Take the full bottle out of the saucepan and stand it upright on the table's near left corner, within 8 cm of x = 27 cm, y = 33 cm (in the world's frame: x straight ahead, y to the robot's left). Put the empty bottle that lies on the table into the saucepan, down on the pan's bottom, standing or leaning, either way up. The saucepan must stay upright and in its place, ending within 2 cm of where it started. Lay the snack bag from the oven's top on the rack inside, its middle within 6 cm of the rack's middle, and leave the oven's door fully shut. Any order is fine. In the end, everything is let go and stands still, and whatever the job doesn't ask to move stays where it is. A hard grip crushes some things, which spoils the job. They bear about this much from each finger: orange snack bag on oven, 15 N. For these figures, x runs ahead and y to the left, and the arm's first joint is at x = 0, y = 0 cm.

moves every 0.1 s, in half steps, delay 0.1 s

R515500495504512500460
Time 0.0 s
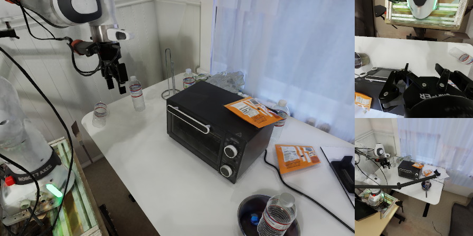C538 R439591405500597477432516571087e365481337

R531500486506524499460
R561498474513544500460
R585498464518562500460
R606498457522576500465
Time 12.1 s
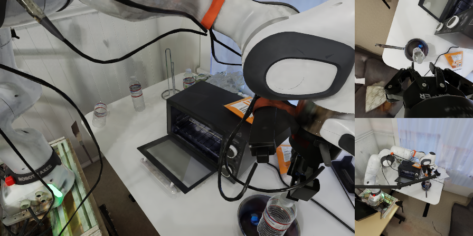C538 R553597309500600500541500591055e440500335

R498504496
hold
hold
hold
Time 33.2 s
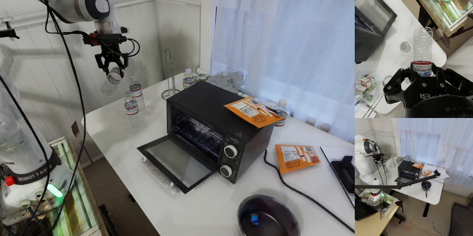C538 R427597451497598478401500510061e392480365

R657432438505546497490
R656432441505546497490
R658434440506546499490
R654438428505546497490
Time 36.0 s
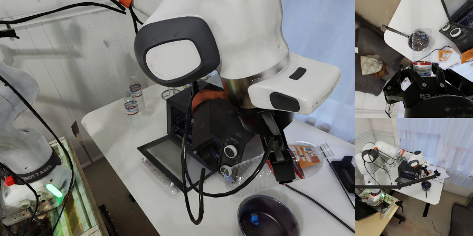C538 R546580306541591491517502599061e413483341

R605648487491532451490
R573642499493520468490
R550630506494510479490
R532616506495504489490
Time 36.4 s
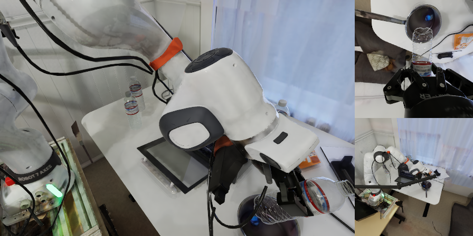C538 R558598302557580481532500595061e430492341

R526604503496502493490
R524600503497500495490
R525602505497498495490
R523588506499498494490
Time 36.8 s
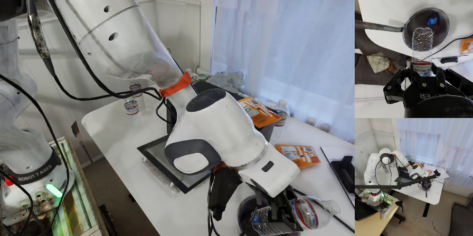C538 R559617302558579478534500594061e441501341

R524574508499498494490
R524556508499498494490
R524544508499498494490
R522528509501498493490
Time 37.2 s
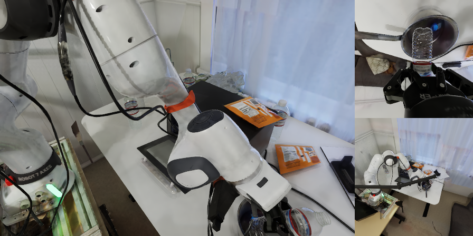C538 R559628302558578478534501594061e447507341

R521518510502498495490
R519512511502498495519
R519506511502498495519
R517506512502498495519
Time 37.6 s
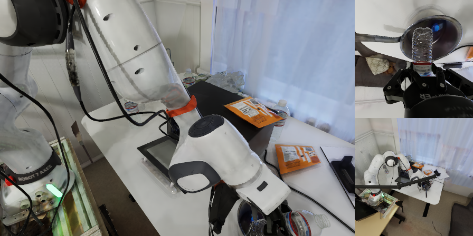C538 R560630301559578477535501594064e449509341

R515508512502498495513
R513510509
R509508504
R504506500
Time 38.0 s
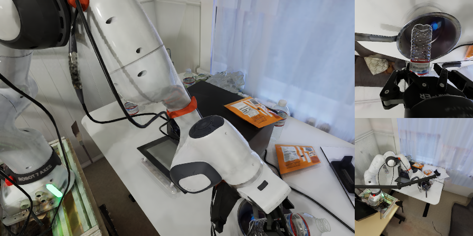C538 R561630303560577478534500594080e449510340

hold
hold
R500496500
R499496503
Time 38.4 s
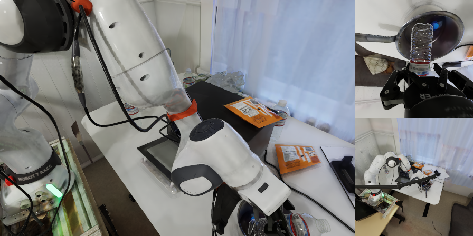C538 R562631302561577478534500594080e450511340

R498498501
R496498502
R496498502
R496498502
R496498502
R496498502
R496498502
R496498502
R496498502
R496498502
R496498502
R496498502
R496498502
R496498502
R496500502
R496500502
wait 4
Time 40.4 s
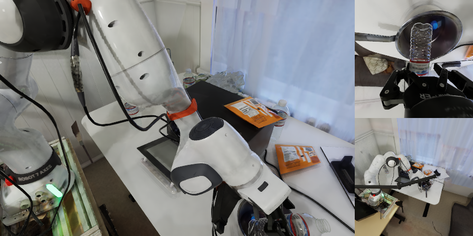C538 R562631303561576479534500594080e450510340

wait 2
R482480505
R465458511
R448428522502504504500
R436406528503506505500
R445390546513522516470
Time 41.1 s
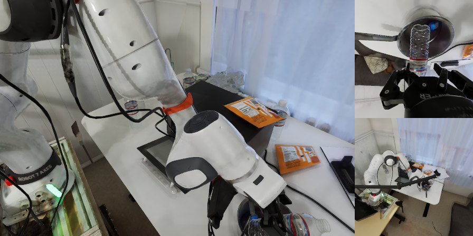C538 R560627304561576479534500594080e447507341

R455382561523536527470
R478378581531548534472
R496378594534554536483
R519388600532560533492
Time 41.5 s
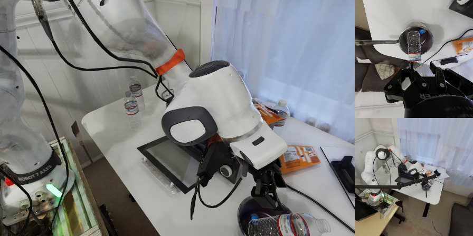C538 R552609313545586478549497587053e433494354

R537400600527564531500
R554428607517560525500
R568452616507556519500
R580486618496550511500
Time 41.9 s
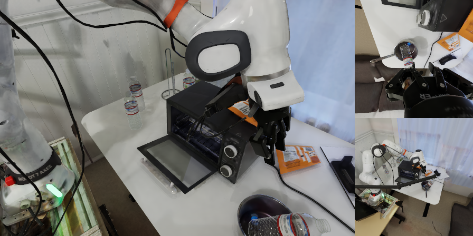C538 R553594330523596483573494568050e428492362

R587512622489544505500
R592530624485540501500
R594536627484538499500
R578530591487526500500
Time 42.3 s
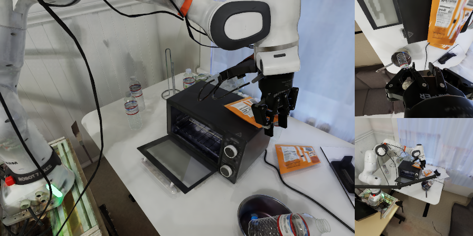C538 R560593349515596478587498549050e434499371

R560522552491514500500
R544514520495506498500
R533506503
R527502500
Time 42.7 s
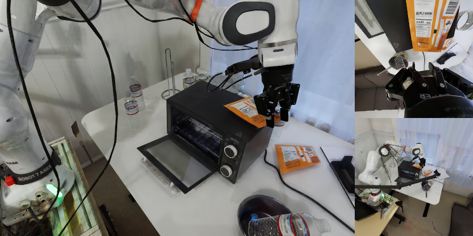C538 R565596358513595472590501543050e440507377

R524502503
R523502506
R521504510
R513502509
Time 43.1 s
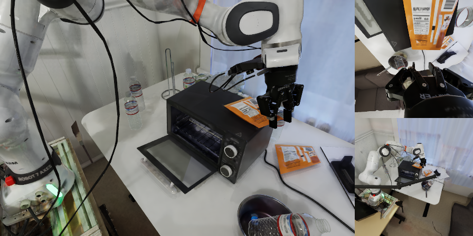C538 R567596357512595472591500541050e441508377

R508500507
R502498504
R498496501
R496496497
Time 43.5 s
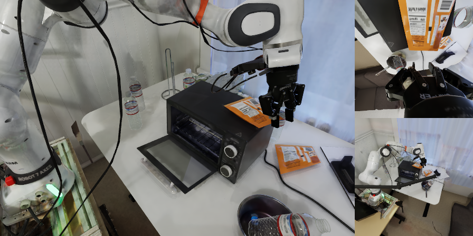C538 R569596358513595471591500542050e442510378

R495498498
R496498500
R495498503
R495498503
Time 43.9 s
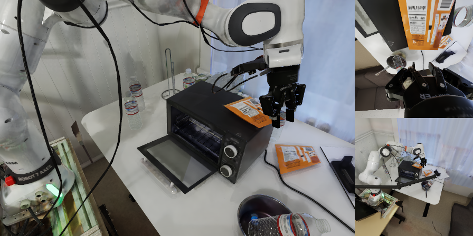C538 R569596358513595472591500542050e442510378

R495498503
R495498503
R495498503
R495520507
R495544512501502502500
R490554521
R490556525
R497542533498496496500
R502528539497490495500
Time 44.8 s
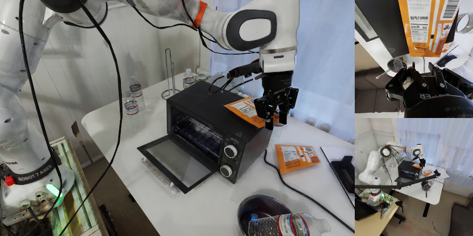C538 R566601361510596473591502542050e442511379

R508516552496472493500
R514510563496456493500
R510508569497442495500
R502506571497434495500
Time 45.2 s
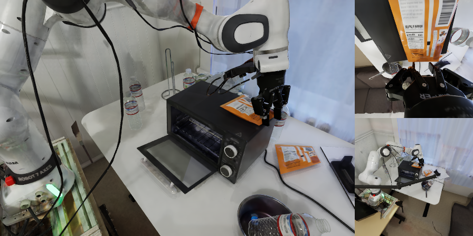C538 R567604370515596475584501554050e441511380

R492502569495430496500
R483500569495430496500
R474500567496428497500
R466500566496428497500
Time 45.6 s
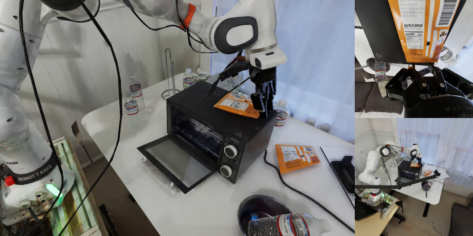C538 R567604383523596482562500579050e439508380

R460500563498428496500
R454500559497428495500
R446502552497428495500
R441502548497428495500
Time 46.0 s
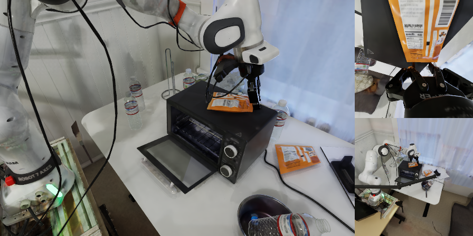C538 R563604395528596492531499595050e435503378

R435502540497430495500
R430502535497430495500
R425502529497430495500
R422502524497428495500
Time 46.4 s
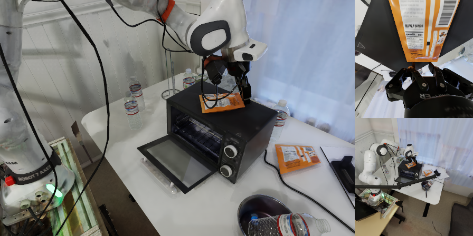C538 R554604404529596502496499600050e430497374

R417504518498428496500
R415504514498430496500
R413506506500432496500
R412506500500432496500
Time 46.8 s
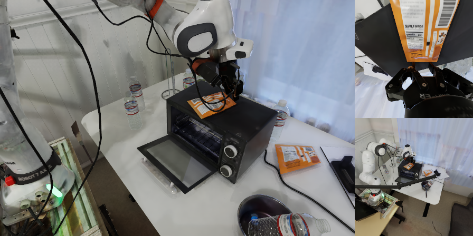C538 R545603408527596511465499594050e426492369

R420508489502442495500
R427508481500454496500
R442508469500472496500
R452510464500484496500
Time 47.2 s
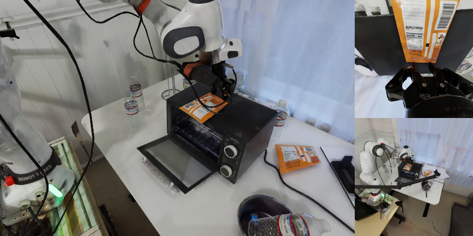C538 R532603410522596520436499577050e420488363

R469510471500494496500
R482510478
R492512484
R498512487
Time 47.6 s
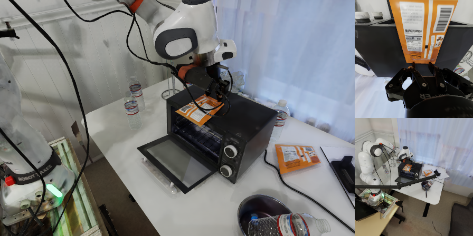C538 R528603407520596521432498574050e417485361

R500512487
R499512489
R497510490
R496510493
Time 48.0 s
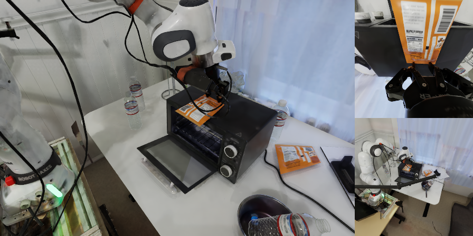C538 R528603406523595521433500574050e416485360

R497510495
R498508496
R496508497
R497508499
R497508499
R497506499
R497506499
R499506498
R500506500
R500504500
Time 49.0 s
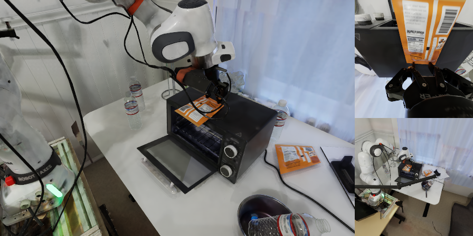C538 R527604405523595521433500574050e416485360

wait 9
R505468504
R507438505
R486420482515506512526
R468402458528514524526
R444402425545522535523
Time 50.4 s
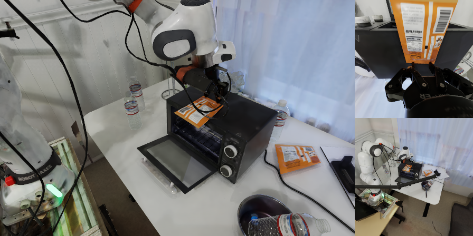C538 R526602405518596523434495575057e415485359

R428408407555526542514
R417418399560528543505
R408430399561530545500
R407442410563534540500
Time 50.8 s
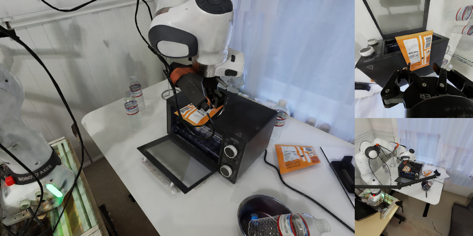C538 R516594390500589546451460577076e410482351

R413452421564538537500
R423466441565544527500
R431478452565550521500
R441490467563556513500
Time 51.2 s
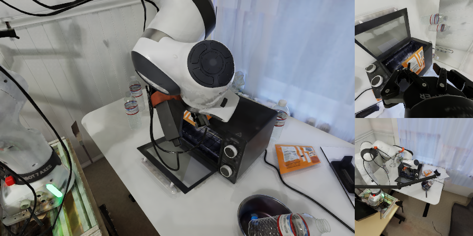C538 R504592377496569573477428566076e407481344

R448496477560560508500
R451498482559562506500
R452500484558564504500
R456500484555564503500
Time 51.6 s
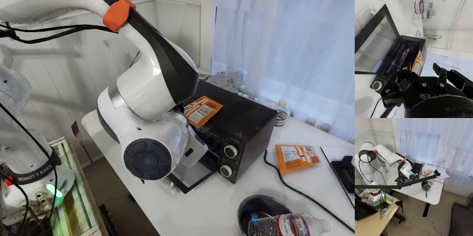C538 R497596373517544588500410544076e406481341

R461500481555564501500
R481500494545562495500
R502504504537558490500
R521504519527554486500
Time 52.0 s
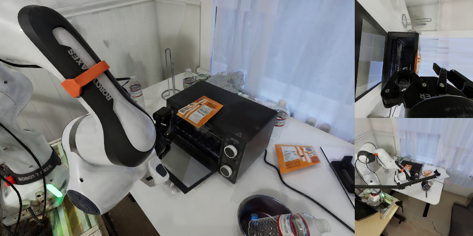C538 R492599371547520586511402517076e407481339

R532506528519548484500
R541506542511538486500
R547504552507530487500
R549498556505516493500
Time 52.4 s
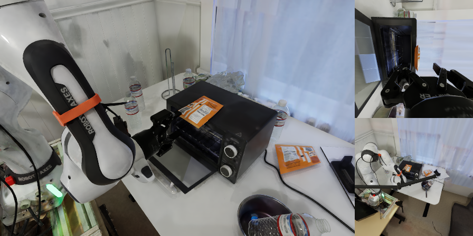C538 R497601374570508571506400505076e412483341

R551494557503506496500
R552490554
R558488553
R545490540
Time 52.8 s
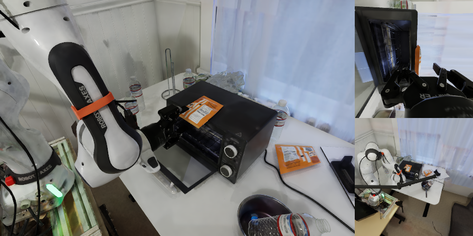C538 R503601381574505567504400504076e416484346

R530494528
R519498515
R513496509
R511494508
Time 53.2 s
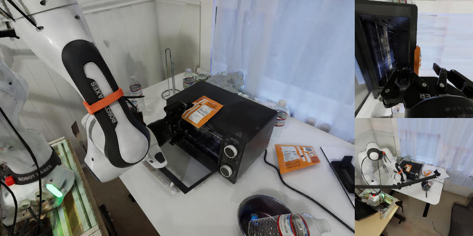C538 R507601384574504567503400504076e418485348

R512494510
R509492509
R506492508
R503492505
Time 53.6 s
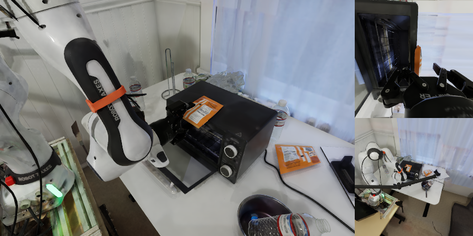C538 R508601385573506568504400504076e418485348

R498492501
R497494499
R496494497
R496496497
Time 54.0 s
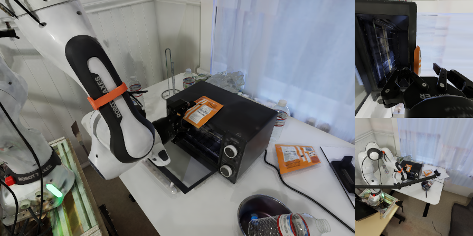C538 R508601385573506568505400504076e418485348

R495498498
R495500498
R495500498
R495500498
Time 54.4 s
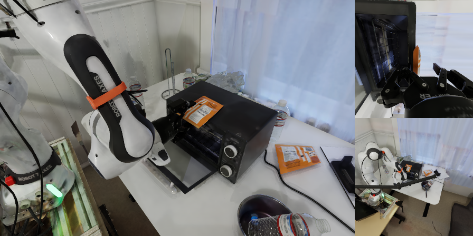C538 R508600385573506568505400504076e417484348

hold
hold
hold
hold
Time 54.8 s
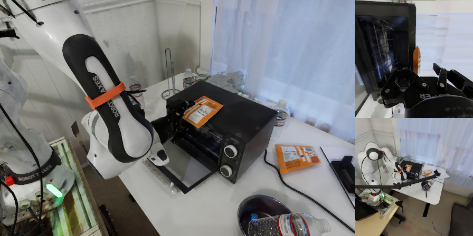C538 R508600385573506568505400504076e417484348

hold
R501500497501502497460
R502500499501500497460
R500500500499500498460
R500500500499500498465
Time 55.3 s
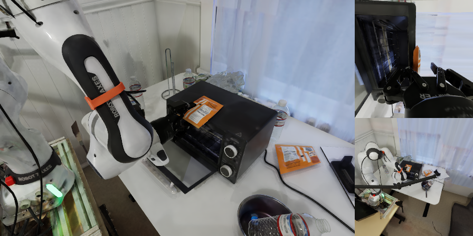C538 R508600385573506568505400504058e417484348

R500500500499500498475
R500500500501500497484
R500500500502500499494
hold
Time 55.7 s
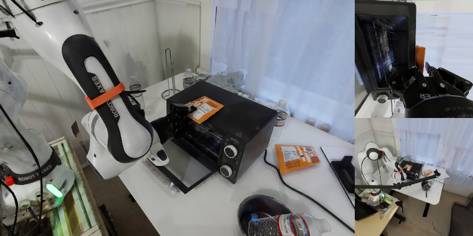C538 R508600385573506568504400504028e417484348

hold
hold
hold
hold
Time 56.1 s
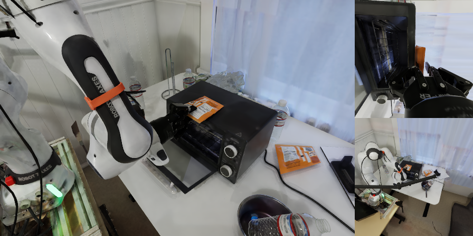C538 R508600385573505568504400503028e417484348

hold
hold
R499494498
R497486499
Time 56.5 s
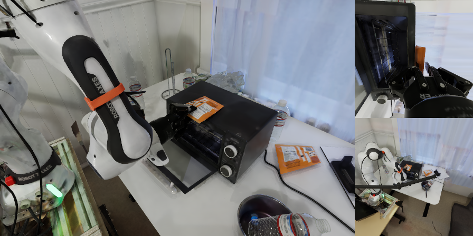C538 R508600385574505568504400503028e417484348

R490484494
R486484489
R484484490
R486484494
R487490500498498501536
R490494503497496499536
